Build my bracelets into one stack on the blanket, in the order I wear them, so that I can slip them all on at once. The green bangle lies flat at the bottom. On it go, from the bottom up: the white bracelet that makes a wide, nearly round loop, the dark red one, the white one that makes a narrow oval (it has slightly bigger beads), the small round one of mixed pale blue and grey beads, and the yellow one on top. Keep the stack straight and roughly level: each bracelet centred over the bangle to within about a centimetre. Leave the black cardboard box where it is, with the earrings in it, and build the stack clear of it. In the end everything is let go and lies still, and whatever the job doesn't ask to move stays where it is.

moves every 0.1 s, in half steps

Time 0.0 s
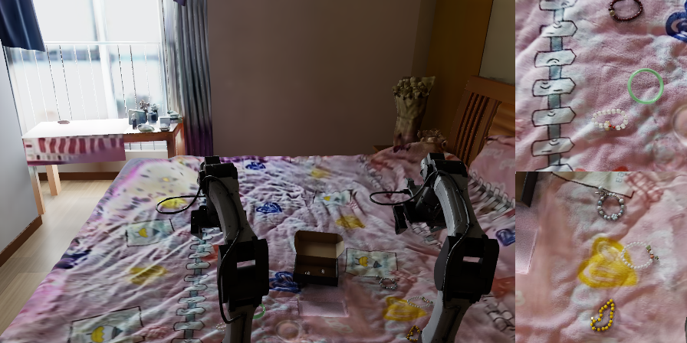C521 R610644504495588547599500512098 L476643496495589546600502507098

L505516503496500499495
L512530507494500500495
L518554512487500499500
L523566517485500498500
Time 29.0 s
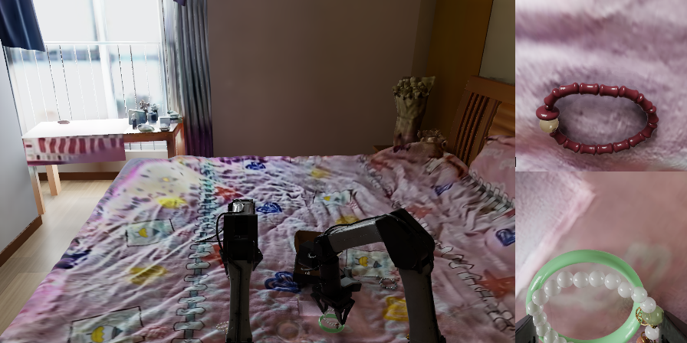C521 R557711494514599499562490422068 L485710550491599505595507530092

R497502505 L495524497
R499502502 L495530497
R498504500 L494534493496494499500
L496532491496494499500
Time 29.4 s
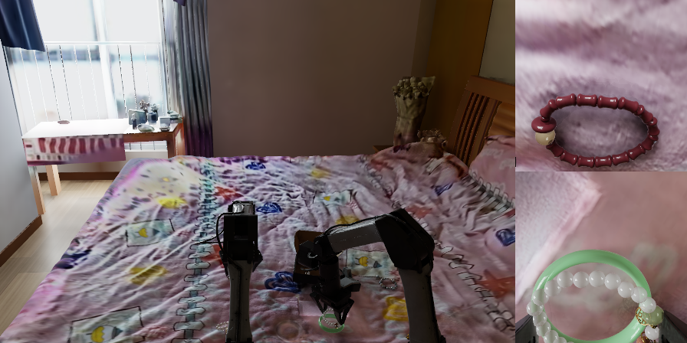C521 R557712495513599499562491422068 L485712551491599506595507530092

R502506500 L496530491496496499500
R502508500 L496530493
R502508500 L496530493
R505508497 L496526491
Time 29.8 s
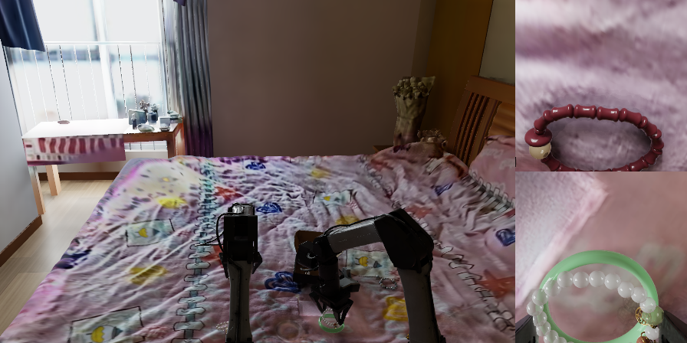C521 R556712495513599500562492422068 L485715551491599506595507531092

R505506495 L496522491
R505504495 L496516491
R505504495 L498516492
R505504495 L498516492
R505504497 L498516492
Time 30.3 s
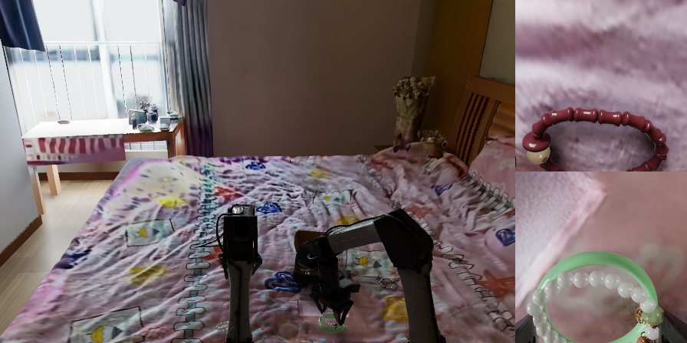C521 R557713495513599500562491422068 L485716551491599505595507531092

R503502497 L498512492
L499506494
hold
hold
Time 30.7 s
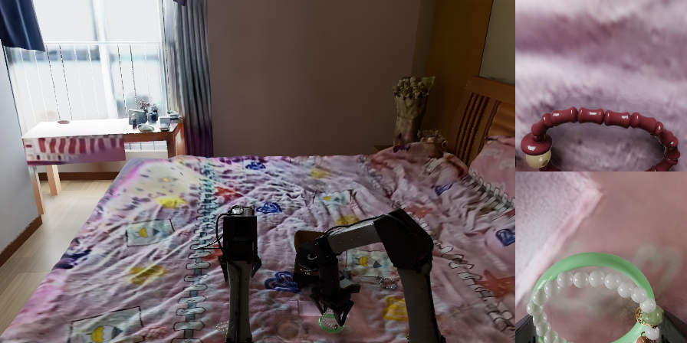C521 R557713495513599499561491422068 L484717550491599504595508531092

hold
hold
R500500500500500502518 L500498500502498500495
R500500500500500502518 L500498502502498500495
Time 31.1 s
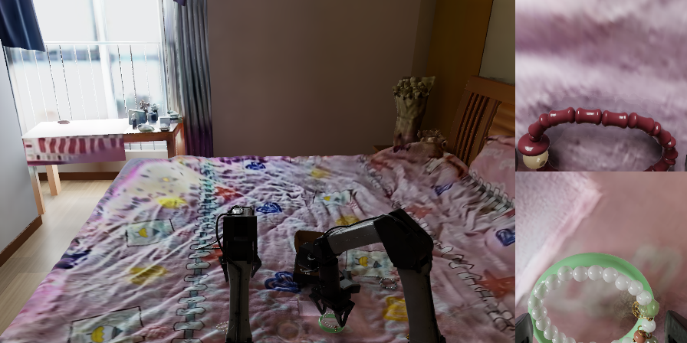C521 R557713495514599499561491422080 L485717550491600504595507532088

R500500500500500502511 L500498500500500502492
L496498499500500502492
L496498499500500502492
L495496497499500504492
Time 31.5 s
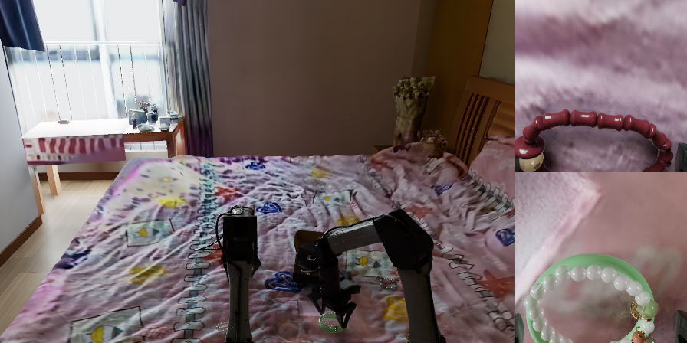C521 R557714494513599499561491422085 L485717550493600505594505532077

R498496500 L493496498499500504492
L493496498499500504492
L495496497499500504492
L495496497499500504495
